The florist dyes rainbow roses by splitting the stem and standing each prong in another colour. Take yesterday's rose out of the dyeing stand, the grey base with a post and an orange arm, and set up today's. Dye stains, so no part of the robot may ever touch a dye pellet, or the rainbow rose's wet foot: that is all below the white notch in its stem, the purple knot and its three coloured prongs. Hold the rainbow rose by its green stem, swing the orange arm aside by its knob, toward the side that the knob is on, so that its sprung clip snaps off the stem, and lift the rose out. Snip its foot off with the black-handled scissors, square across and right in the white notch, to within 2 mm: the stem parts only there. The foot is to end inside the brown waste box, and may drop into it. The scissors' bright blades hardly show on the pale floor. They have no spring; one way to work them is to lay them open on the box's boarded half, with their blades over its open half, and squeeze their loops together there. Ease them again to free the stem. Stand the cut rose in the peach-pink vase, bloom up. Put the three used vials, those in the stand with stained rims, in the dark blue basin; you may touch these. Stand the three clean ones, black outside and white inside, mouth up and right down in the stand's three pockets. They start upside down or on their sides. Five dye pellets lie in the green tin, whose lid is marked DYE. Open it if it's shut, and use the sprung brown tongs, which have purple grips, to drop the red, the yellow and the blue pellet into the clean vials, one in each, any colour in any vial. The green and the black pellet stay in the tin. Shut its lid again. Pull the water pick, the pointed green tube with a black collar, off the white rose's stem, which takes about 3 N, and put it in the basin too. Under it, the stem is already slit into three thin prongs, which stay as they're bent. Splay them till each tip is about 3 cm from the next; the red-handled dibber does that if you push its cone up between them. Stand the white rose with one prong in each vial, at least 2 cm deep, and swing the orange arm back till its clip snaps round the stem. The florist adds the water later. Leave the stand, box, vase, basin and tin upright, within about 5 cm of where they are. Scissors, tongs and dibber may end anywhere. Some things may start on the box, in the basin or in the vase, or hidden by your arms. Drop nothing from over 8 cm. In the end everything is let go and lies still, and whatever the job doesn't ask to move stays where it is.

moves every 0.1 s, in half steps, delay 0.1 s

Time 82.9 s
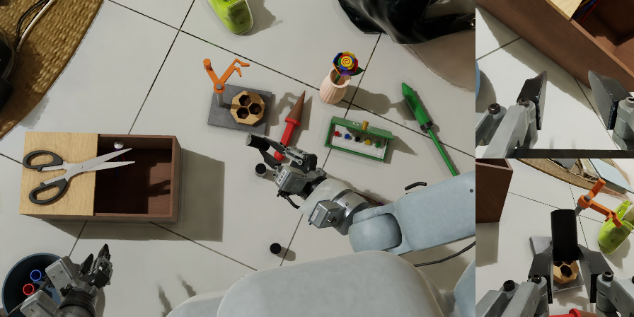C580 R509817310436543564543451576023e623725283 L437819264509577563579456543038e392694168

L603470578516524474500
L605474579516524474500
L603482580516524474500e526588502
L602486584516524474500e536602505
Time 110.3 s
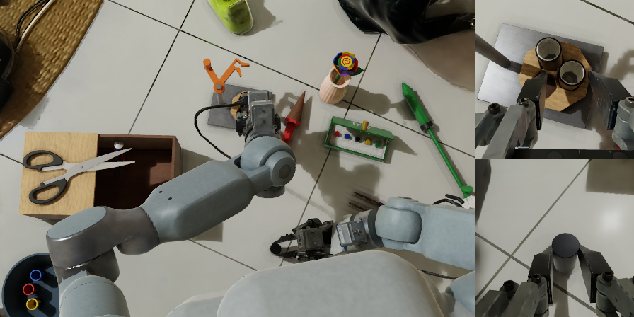C580 R517852258424563486483501599023e632738247 L510848337494583555600502508038e437754251

R502444500 L472394484511500465500
R505410523492508513490 L447384476515498454500
R508392542482514526490 L451374474520500446500e363446390
R522392566477520531490 L448378472520500446500e377436380
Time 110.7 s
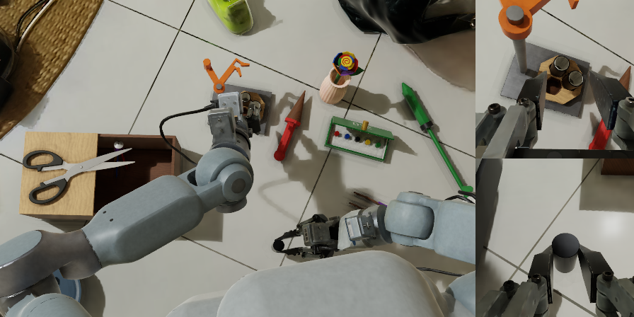C580 R518839261420558486487505599023e637732248 L502827334515576563597475508038e416747240

R527392577473522534490 L448382472518500446500
R534396582472524536490 L457396477518500446500
R536400584473524534490e514482488 L461412480520498448500
R528408581471524534490e504498484 L475436478518498448500
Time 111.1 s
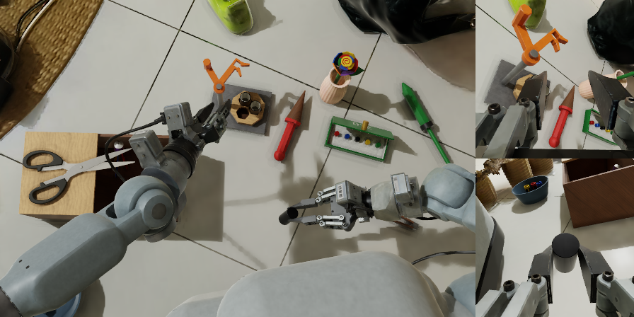C580 R524815277405531491499525597023e642725248 L493804329542554573579438501038e395733219

R522412582470526538490 L483452481516498450500
R511428576470526538490 L494472485516498450500e511512455
R499440575470526538490 L502486488518498450500e528538464
R485456571468524538490 L512504490516498450500
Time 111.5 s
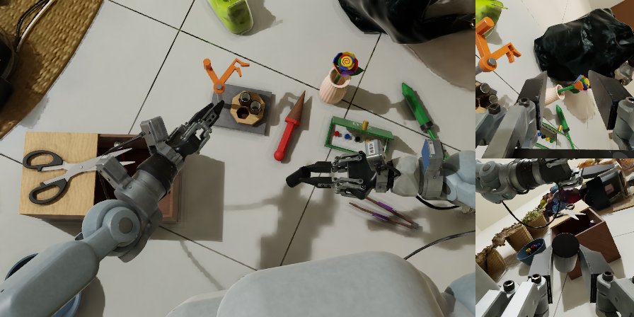C580 R528794297400499508507550586023e640728246 L493791325559519578544411488038e395731209

R477468569468524538490 L515512492516498450500
R465482568468524538490 L515516494513496455500
R459492567468526538490 L513518494510496461500
R451500567466526537490e421580474 L510514498508498473500
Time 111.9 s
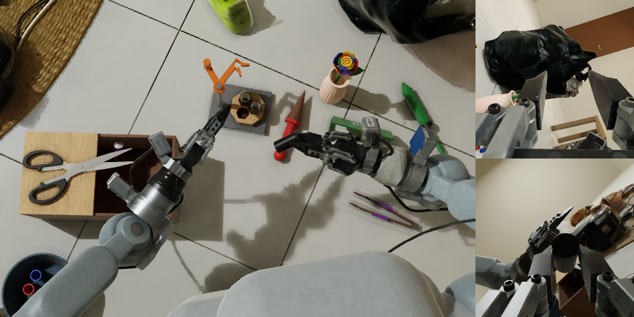C580 R522789312408476529504570571023e629741244 L497790323560488579511403477038e404743207

R448504565466524537490e413580473 L504514501505500483500
R454502560470524536490 L498508502501500492500
R462504553475520531490 L497506504e511508494
R472506536483514522490 L497500504e507504493
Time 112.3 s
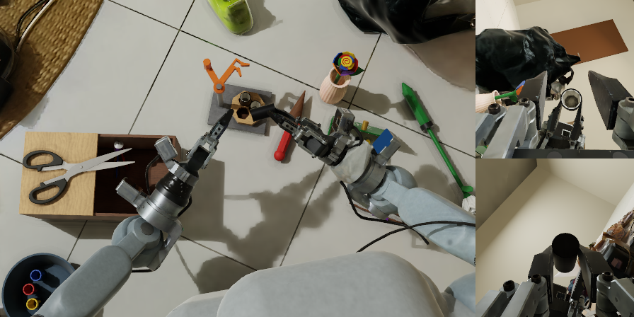C580 R514789324420463548495583556023e616753240 L498791322559482579504403475038e410748208

R480504525488510514490
R492502515493504505490
R497500504
hold
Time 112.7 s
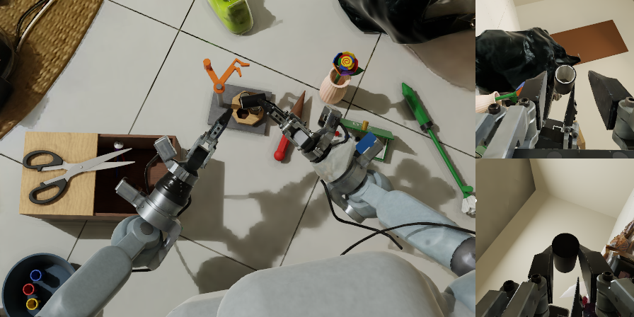C580 R510790328427461555491586549023e609757239 L498791322559482579504403475038e411748207

hold
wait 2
L513500506
L526498512
L532496515
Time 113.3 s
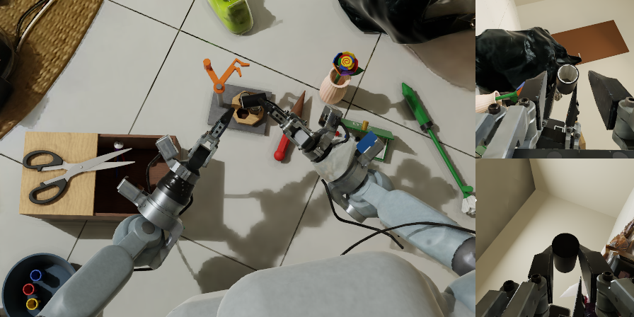C580 R511790328426461555491586549023e610757239 L499791323559482579503403476038e411749207

L530496515
L526498512
L524500512
L513500506
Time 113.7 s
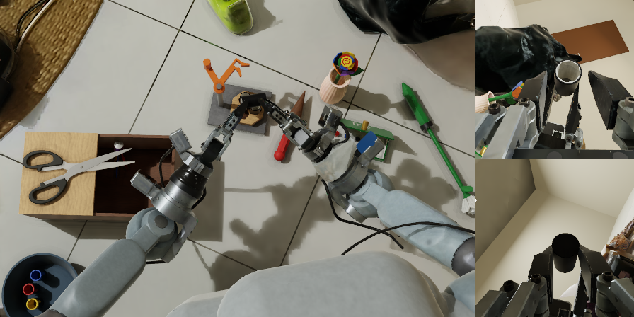C580 R510790328426461555491586549023e610757239 L505791326559482579503403475038e414752209

L504500503
hold
hold
L500502500500498500462
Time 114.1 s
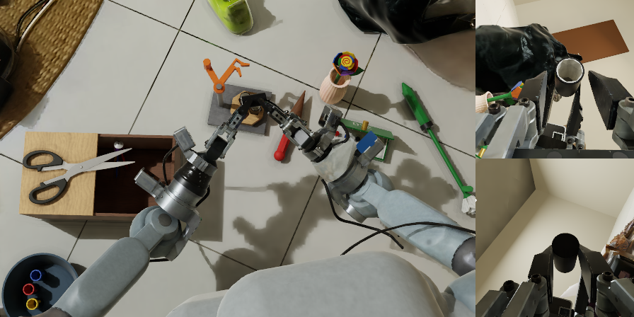C580 R510790328426461555491586549023e610757239 L506791327559482579503403475038e415752210

L500502500500498500462
L500502498500500500474
L500502498500500500477
L500502498500500500477
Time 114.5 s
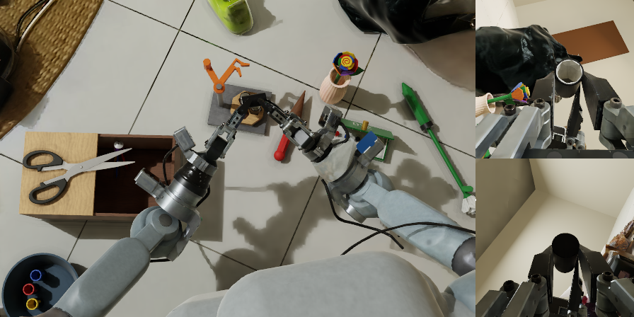C580 R510790328426461555491587549023e609757239 L506791327558482579503403475023e415752210

L500502498500500500477
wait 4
R500500500502500502524
R500500500502500502524
R500500502500502500520
R502502502498502498506
hold
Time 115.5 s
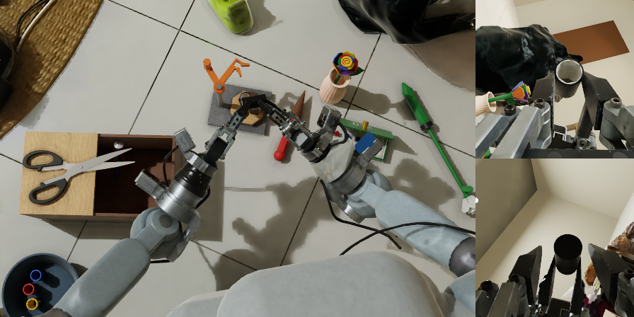C580 R510790328427460555490586550045e609757239 L506791326558482579503403475023e415752209

R504502501
R504504503
R504504503
R504502503
R528502504
R551504508502500498500
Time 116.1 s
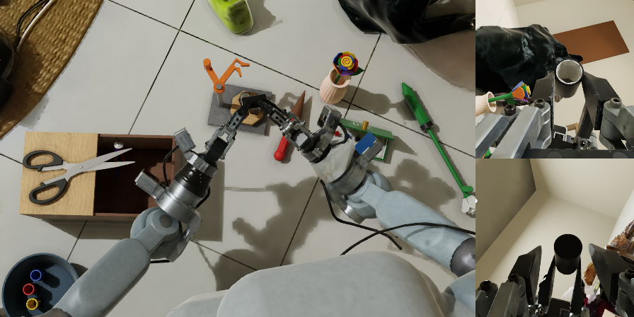C580 R511789328427460555490586550046e611756239 L506791326558482579503403475023e415752209

R564524492506498485500 L484498500500502502490
R564540475510496473500 L466500497499502506490
R571558456516492462500 L469500501501506518490
R576568443521490455500 L490500502502510527490
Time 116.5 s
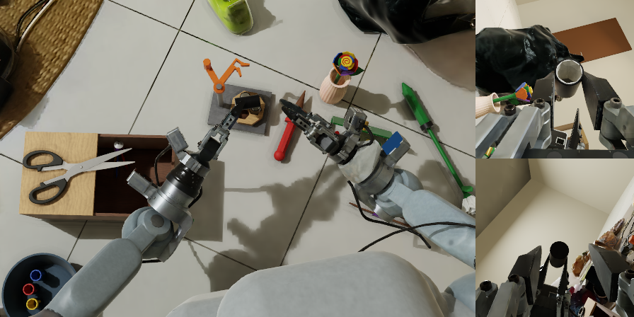C580 R524795323419469550503582557046e619751238 L502792326561486578509403476023e411749210

R584576438522490451500e557456482 L501494508504514537490
R582576438520490450500e556454480 L507496507505518545490
R584574442520492450500 L504494511507520550490
R584570442522490451500 L507496509507520550490e462460521
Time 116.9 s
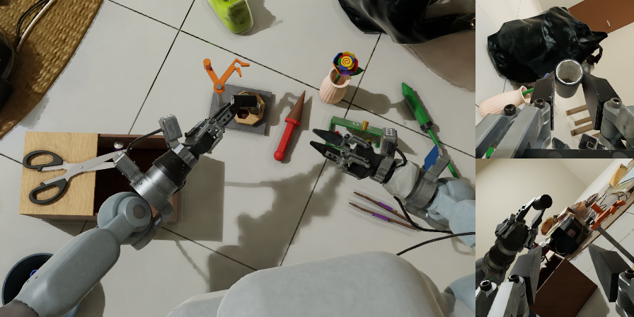C580 R538809312409490541523569568046e629743236 L502793328570503571533410471023e403742213

R581570435522488451500 L507504509505520549490e472468522
R581570435522488451500 L506510513505520549490
R581570435521490453500e535456471 L504524515507520550490
R580570437521490453500e530460464 L506536511507520550490
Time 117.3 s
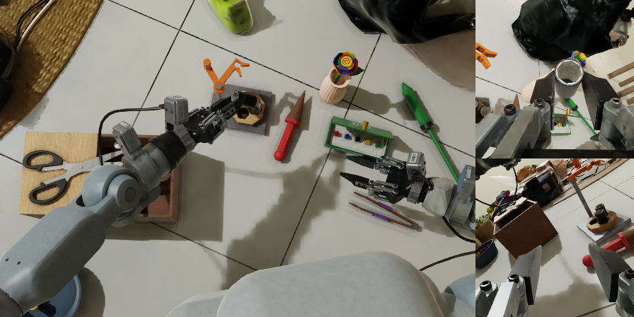C580 R554824299408518534538544581046e639731235 L503797330574529561559429462023e397735219

R582568440521492453500 L505554509504518551490
R584566442522490451500 L506560511504520551490
R572558442519490456500 L509572509505520549490
R560550449516492464500e511478465 L504582513505518549490e531524547
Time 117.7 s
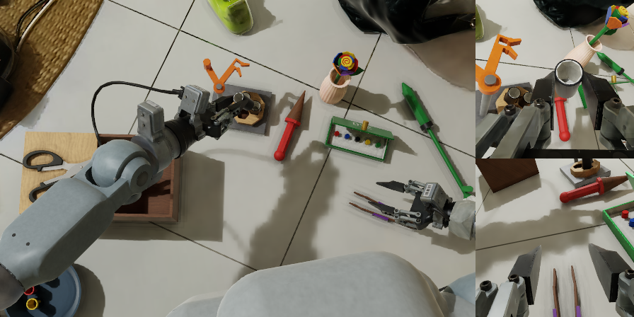C580 R573840285418548533543512590046e645723229 L504811332564556552576461448023e399735230

R542536462510494475500e504492462 L503590509502518551490e537528550
R532524479507498483500 L502588510503518549490
R515510492505500491500 L500580510502516541490
R505502497 L497576506501512533490
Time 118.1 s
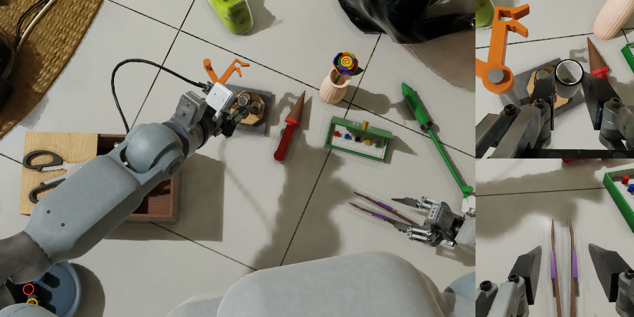C580 R579846279425557534541501591046e646720225 L505829334548575546577489438023e406740240

L495564503499504518490
L496554499495500505490
Re496506487 L492532499e506500513
Re496506487 L494514497e499494508
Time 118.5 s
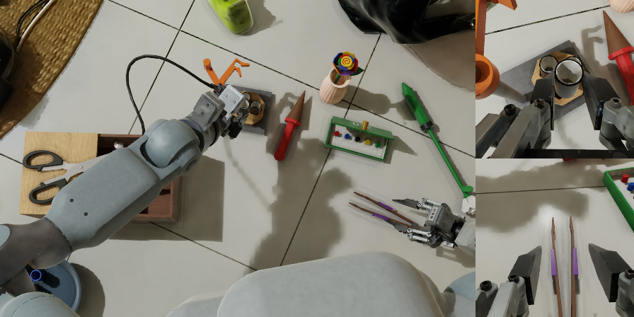C580 R579846279425557534541500591046e646720224 L505838334543579544577494436023e410742244

hold
L496502499
L498504500
hold
hold
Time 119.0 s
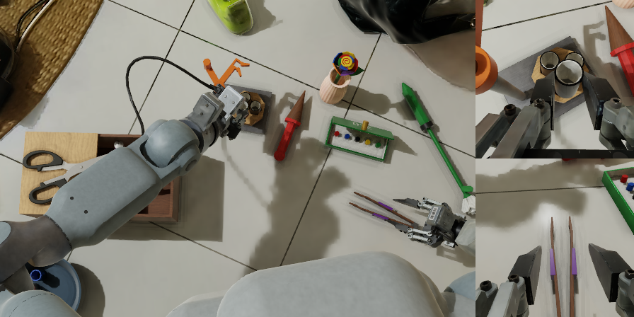C580 R579846279425557534541500591046e645721222 L505839334543579544577494436023e410741245

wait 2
R498508500 L500502500
R494516501 L500504500
R493518505 L500506500
R495518505 L500508498
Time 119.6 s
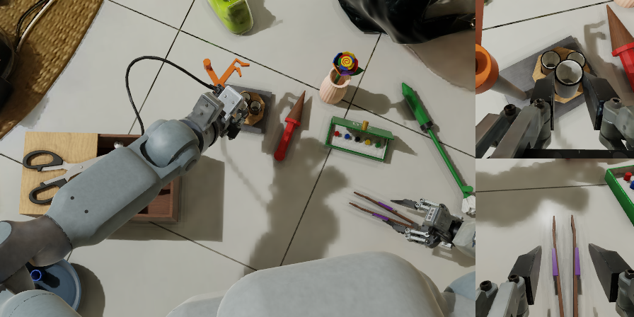C580 R578848279425556534541500591046e644723222 L505840334543579544577494436023e410741246

R495520505e482526483 L500508498e498492512
R495520503e481528481 L500508498e498490514
R501512506 L498504502
R503512505 L498506502
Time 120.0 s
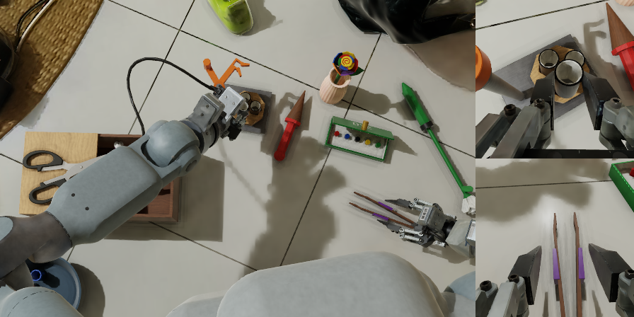C580 R576851280424556533541501591046e641727220 L505841334543579544577494436023e410741247

R499516504 L500510500
R497520506500502500500 L498512498
R497516504e481522489 L498512498
R500516502e482522487 L501512496
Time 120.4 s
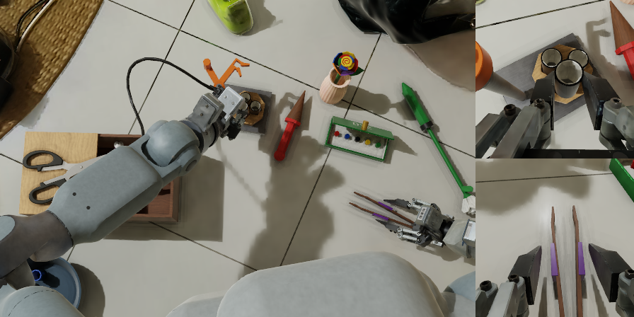C580 R576855280425557534541501591046e639730219 L505842335543579544577494436023e411741248

R504518503 L501514496e502496510
R506520503 L501516496e502496510
R503512507 L496510499
R504506503 L498510502
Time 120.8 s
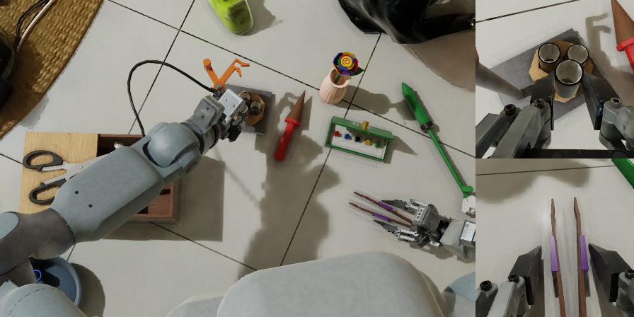C580 R576858280425557534542501591046e636734218 L505845334543579544577494436023e412741249

L500516500
Re490508486 L500516498
Re490510484 L499514496
L498512498
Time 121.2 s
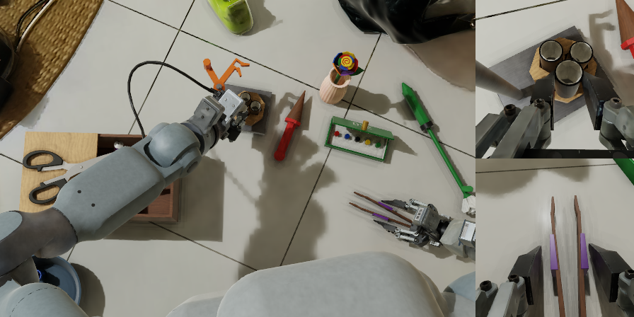C580 R575858280425556534541501591046e635735217 L505847335543579544577494436023e413741249

L500512498
L502512498502502500490
L500512498
L499512496502500500490
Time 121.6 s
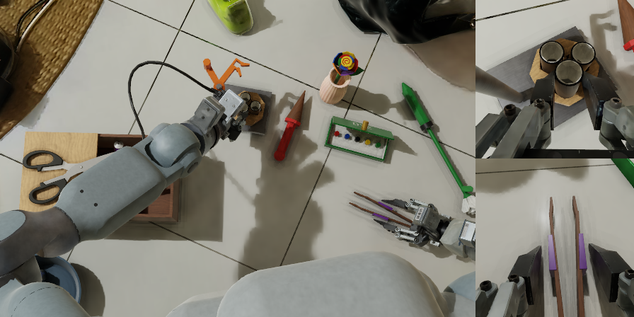C580 R576858280425557534542501591046e634735216 L505848336543578545576495436023e413742250

Re492506489 L496512497
Re490508486 L497512495502500500490
L499510496504500499490
L499508496504500499490
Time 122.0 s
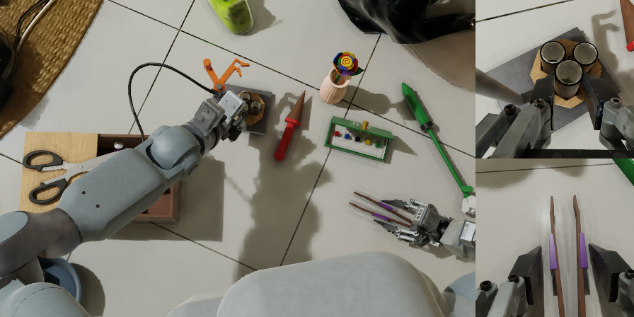C580 R576858280425557534542500591046e634736214 L506849336544576548576496436023e414743249

L497508495504500499490
L497506495506500499490
L497506495506500499490
Re492508489 L497506495504500499490
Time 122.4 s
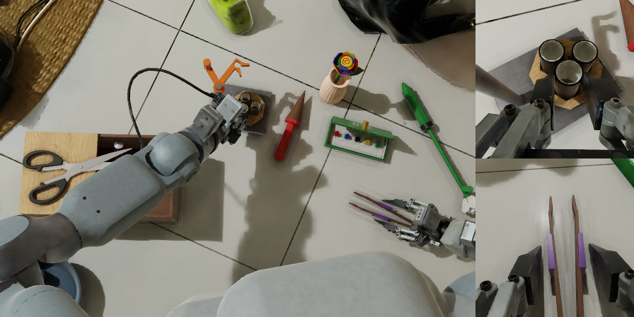C580 R576858280425557534542500591046e633736214 L506850336545574550576498435023e414743248

Re490508488 L497508495504500499490
L497506495
L496504497
hold
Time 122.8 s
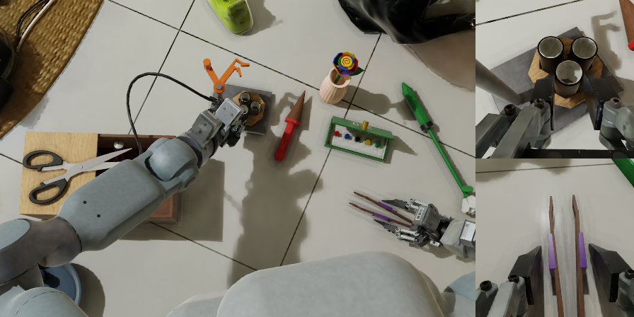C580 R576858280425557534542501591046e632737213 L505851335546572552576499435023e414744247

hold
R500500500500500500481 L498502500500500500514
R500500500500500500481 L498502500500500500510
R500500500500500500487 L498500498500500500507
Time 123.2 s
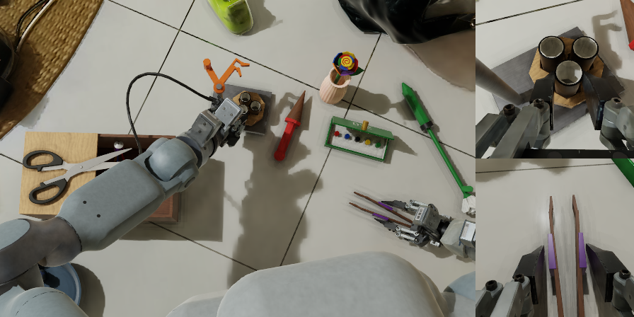C580 R576858280425557534542501591036e632737213 L505851336545572552576499435028e414744247

hold
hold
hold
hold
hold
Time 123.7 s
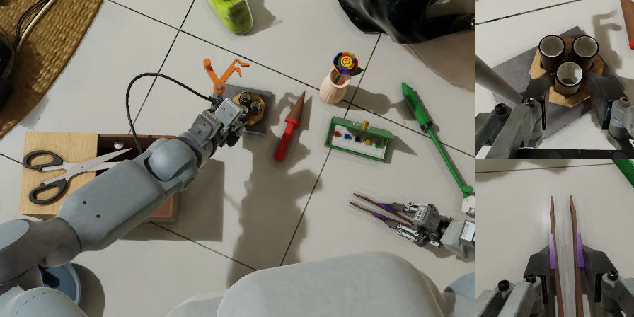C580 R576858280425557534542501591029e632737213 L505851335545572552576499435032e413743246

hold
L495476495
L490452488
R498474502500502500500 L484432473502496498500
R495448503498504500500 L482424457507492497500
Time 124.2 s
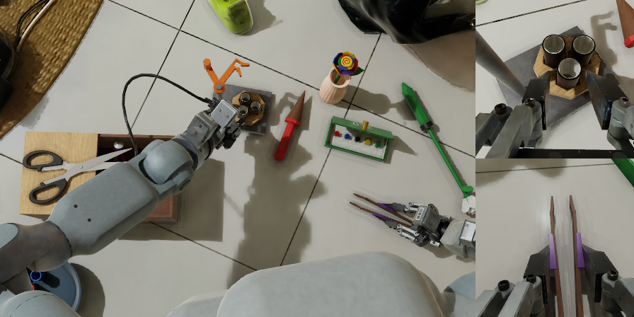C580 R576858280425557534542501591029e633736212 L502845333544572553577499436032e409741243

R485448516492516499500 L475424425507486495500
R474462526488526496500e508470459 L471422409507484491500
R459468530485536494500e498478449 L470420402507484491500
R455468540481546493500 L470418404509482491500e454458404
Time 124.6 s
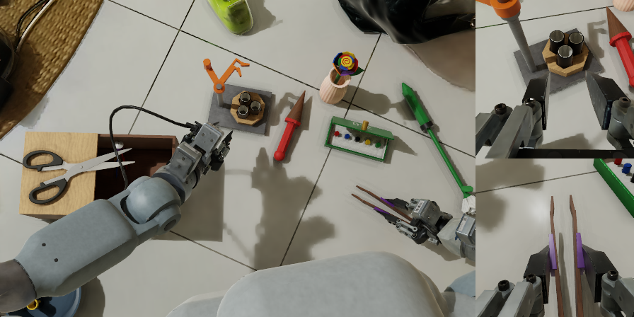C580 R575851285437565542559506580029e636729205 L493828317539567563585501447032e396732227

R447466542479550495500 L475426415509484491500e465460414
R447466544479550493500 L478438422505486493500
R445464544479550493500 L484454447505490497500
R446464548479550493500 L492466462503494496500
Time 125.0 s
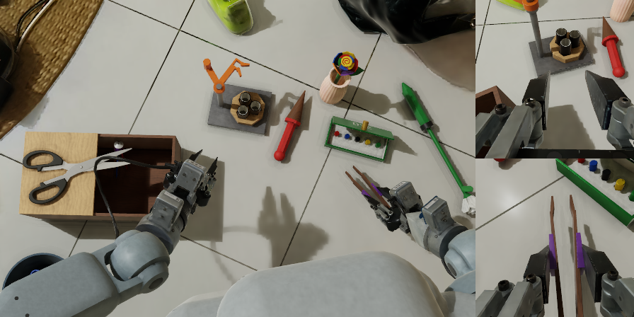C580 R568849292457576549583512554029e631730197 L487817304535562570589501455032e390725215

R448464551479550493500 L499484480
R449462555481550491500 L501496492
R449464555481552491500
R449466555481552493500e419580550
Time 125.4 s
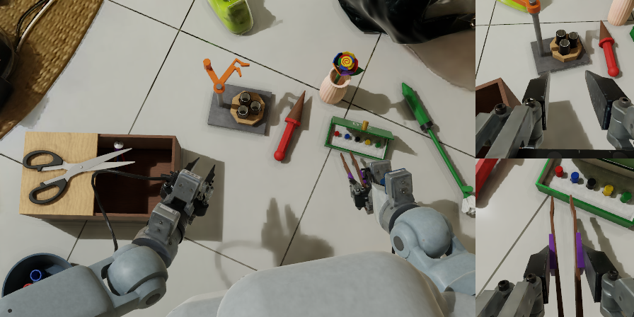C580 R561845300483588545598510517029e613743192 L486813301534561571590500457032e388722212

R453468554481550493500e463566596
R462472549479546489500e444568601
R459484542485536494500
R468498538490524497500
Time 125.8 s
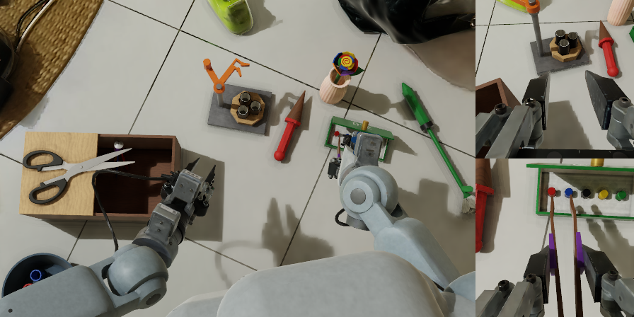C580 R553840310504594533598503478029e598758205 L486813301534561571590500457032e388722212

R491524521492514497500e486518550
R497534520e528504553
R510524512
R500508502
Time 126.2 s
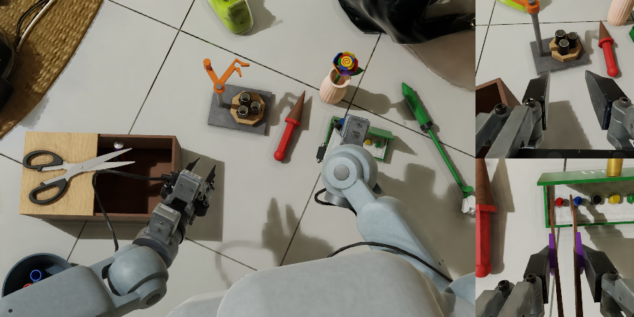C580 R552844313508595530596501472029e594762213 L486813301534561571590500457032e388722212

hold
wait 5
R496504501
R494510501500502500500
R498514500e526496526
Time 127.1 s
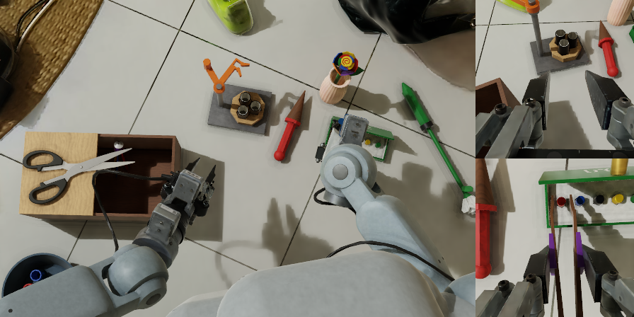C580 R552845313507595529596501472029e595762215 L486813301534561571590500457032e388722212

R498514498e539492534
R506514501
R500516498
R502510498e519496519
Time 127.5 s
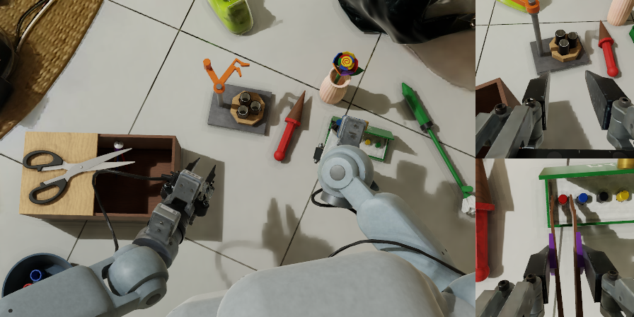C580 R551849313507595529596501471029e600761219 L486813301534561571590500457032e388722212

R504504501e519496519
R504500503
hold
hold
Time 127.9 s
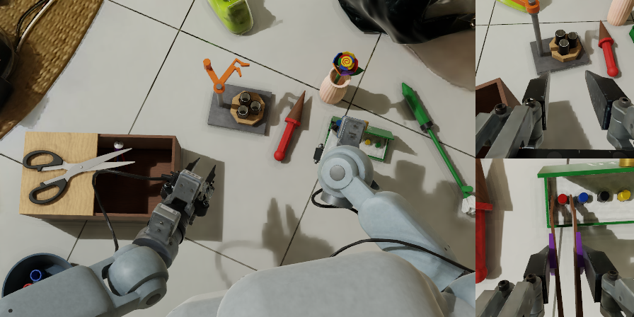C580 R552849313508595529596501472029e602760221 L486813301534561571590500457032e388722212

hold
R500500498500500500490
R500500500500500500490
R500500500500500500492
R500500500500500500494
R500500500500500500494
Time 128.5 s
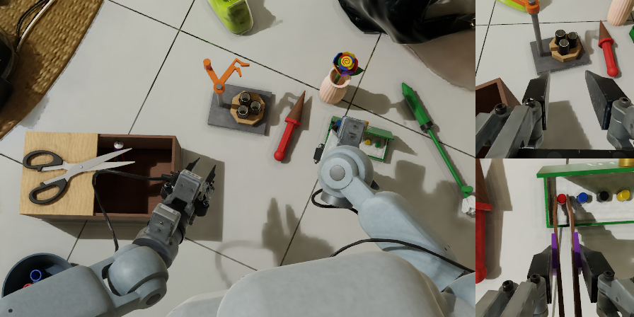C580 R552849313508595529596501471024e602760221 L486813301534561571590500457032e388722212

R500500500500500500494
R500500500500500500504
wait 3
R499484496
R497470493
R486454488e519492505
R479448481e521492507
R460436498
